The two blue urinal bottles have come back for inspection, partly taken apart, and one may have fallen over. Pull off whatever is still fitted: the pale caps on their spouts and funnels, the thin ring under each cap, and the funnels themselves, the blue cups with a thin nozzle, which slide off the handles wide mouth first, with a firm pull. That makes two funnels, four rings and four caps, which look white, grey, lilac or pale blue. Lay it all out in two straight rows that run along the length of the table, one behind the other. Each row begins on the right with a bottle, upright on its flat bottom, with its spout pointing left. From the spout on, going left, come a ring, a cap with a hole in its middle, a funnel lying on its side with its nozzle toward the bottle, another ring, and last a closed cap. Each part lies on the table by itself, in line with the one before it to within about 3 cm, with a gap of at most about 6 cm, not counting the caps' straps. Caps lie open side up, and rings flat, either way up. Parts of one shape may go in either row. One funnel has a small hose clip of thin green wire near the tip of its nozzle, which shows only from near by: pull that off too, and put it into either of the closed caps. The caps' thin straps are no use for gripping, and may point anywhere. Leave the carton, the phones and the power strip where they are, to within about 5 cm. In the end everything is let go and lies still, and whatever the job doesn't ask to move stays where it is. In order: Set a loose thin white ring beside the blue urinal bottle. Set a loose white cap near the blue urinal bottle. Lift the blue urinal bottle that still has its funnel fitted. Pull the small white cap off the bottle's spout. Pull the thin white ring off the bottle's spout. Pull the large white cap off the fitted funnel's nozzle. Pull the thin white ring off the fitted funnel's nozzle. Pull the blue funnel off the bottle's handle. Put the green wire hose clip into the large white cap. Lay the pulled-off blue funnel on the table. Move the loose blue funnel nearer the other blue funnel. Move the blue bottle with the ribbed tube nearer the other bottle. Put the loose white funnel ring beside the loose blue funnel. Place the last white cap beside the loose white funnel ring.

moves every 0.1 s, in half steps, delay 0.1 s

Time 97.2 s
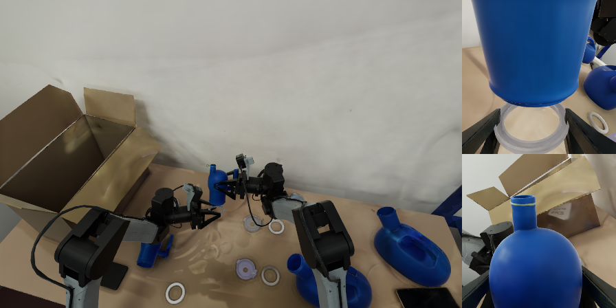C546 R487665375401497511508550586066 L487691362595519525530456416056

R500506500
R500506500
R500504500
R500504500
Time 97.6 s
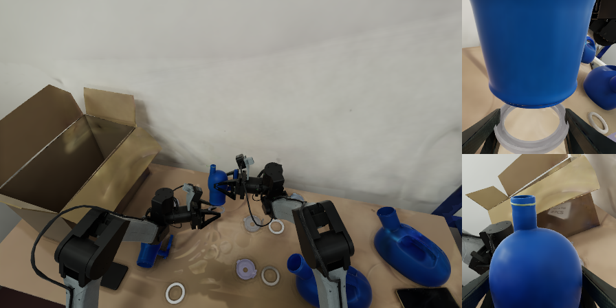C546 R487665375401497511508550586066 L487691362595519525530456416056

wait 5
L478514496497488510490
L459528491492478519490
L436526501495464532490
L424502522505454539490
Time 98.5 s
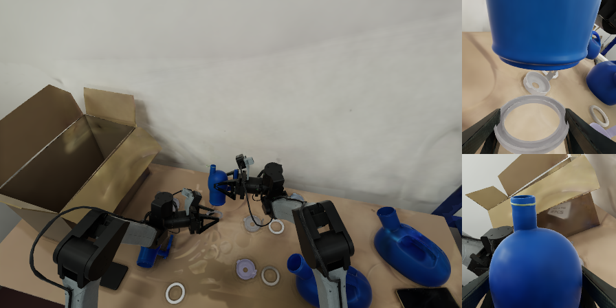C546 R487665375401497511508550586066 L484698358592528528539452421056

L413470561519442544490
L405458587526432550490
L403452605528426550490
L405448613528424550490
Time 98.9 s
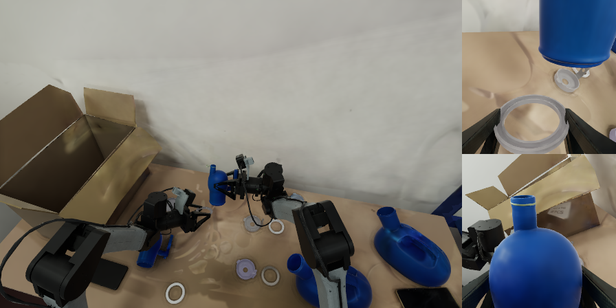C546 R487665375401497511508550586066 L475694364577540550563466430056

L422458600525432544490
L433468583523442538490
L450508548513456533490
L458542527506466531490
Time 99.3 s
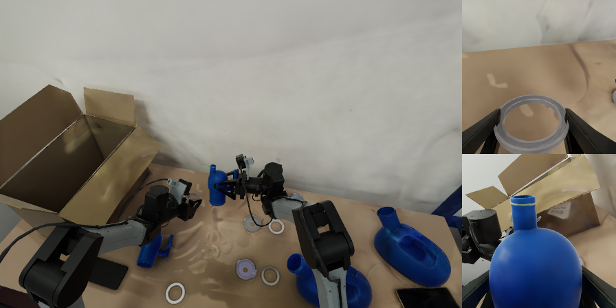C546 R487665375401497511508550586066 L465692376550548572586487450056

L467568513500476526490
L474586504498482522490
L480580502501488514490
L485568507505492508490
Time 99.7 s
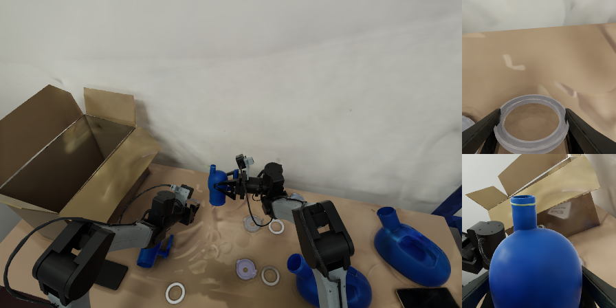C546 R487665375401497511508550586066 L461706376536557574591496459056

L491540513510494505490
L495520518512496503490
L495506514510496503490
L493506509506496502490
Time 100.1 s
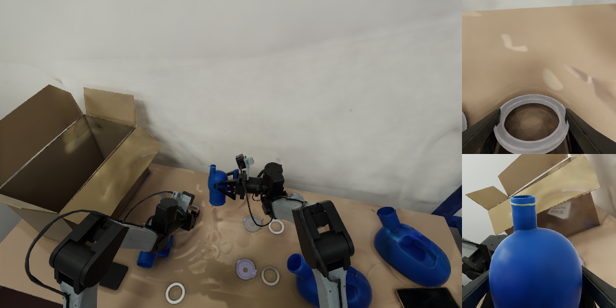C546 R487665375401497511508550586066 L461712377535555576591497460056

L492506505504496504514
L492506505504496504514
L492506503502496504513
L492504505504496504500
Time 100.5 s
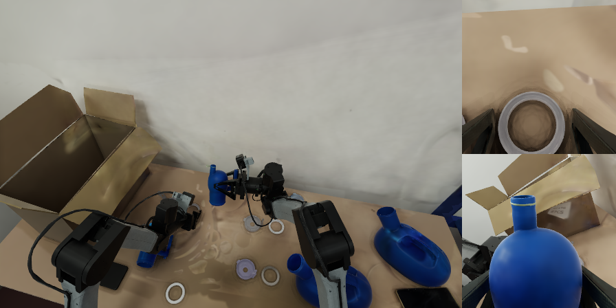C546 R487665375401497511508550586066 L461712377535554576592498460069

L494500506
L496498504
L498498502
hold
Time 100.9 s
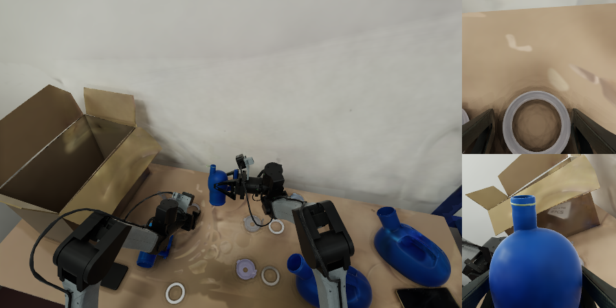C546 R487665375401497511508550586066 L460713377533554578592500461069

hold
hold
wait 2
L497478492
L493456483
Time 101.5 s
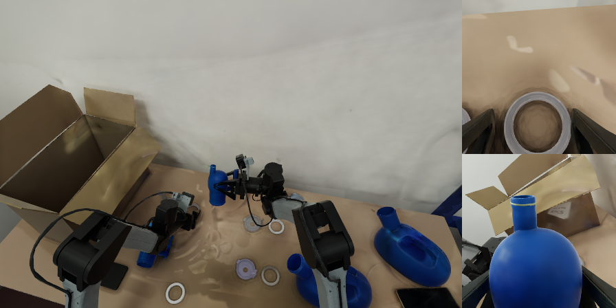C546 R487665375401497511508550586066 L460713377532554578592500461069

L492424479496506498500
L493390481498510496500
L495358484493524489477
L496354480481540486477
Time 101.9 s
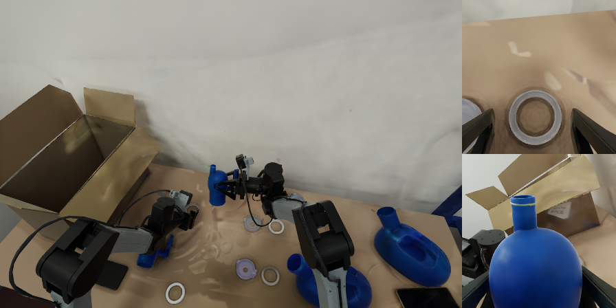C546 R487665375401497511508550586066 L459701374536554576591499458059

L494350473474550480487
L501346462470558474500
R481522492504494498490 L507358438468560469500
R463542485508488495490 L510368427468562467500
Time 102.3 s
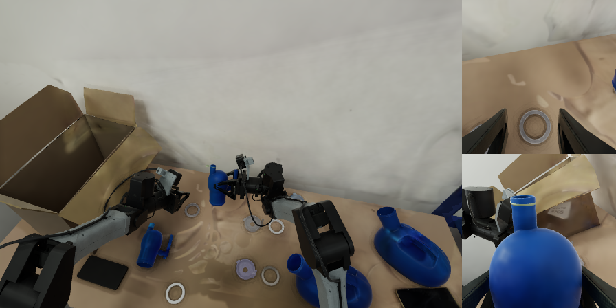C546 R487666375401497511508550586066 L456677376556554563580486441046

R438572473517478491490 L510392425472552470500
R417588463523468490490 L509408433478542472500
R419578461523468492490 L511436443483530481500
R435564465521472494490 L509452457489520485500
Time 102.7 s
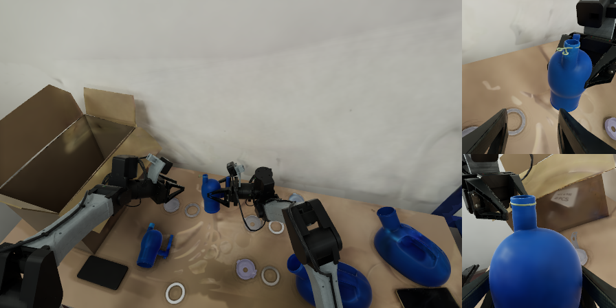C546 R478677372400501501501545589066 L456666370571553546566472430046

R468534479514484495490 L507458468497512490500
R485510491510490497490 L502460478501508492500
R496498500508496499490 L499458484502506494500
R498496502 L499458486502504494500
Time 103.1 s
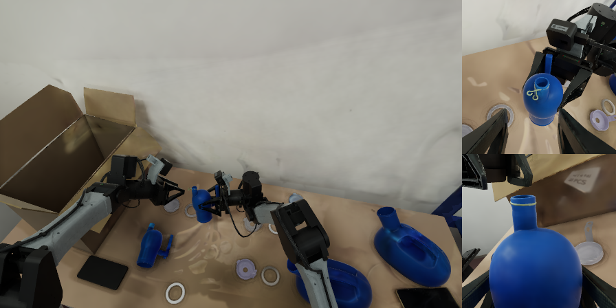C546 R472683367400503492494540591066 L457666367575553540562467429046

R498496500 L499460490504504494500
R498496500 L500466496504502496500
R498496500 L500482498
R498496500
